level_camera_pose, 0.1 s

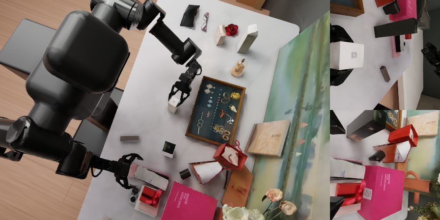R -107 1017 -14, 77 60 -19, -23 -1 -97, 107. L 46 1091 338, -49 48 -73, -83 -1 55, 43. Camera 1198, 0 96 26, 100 0 0
R473754246577560481477499403107 L511773335451548427417499555043

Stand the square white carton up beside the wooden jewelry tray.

L512764335452548427416499555000
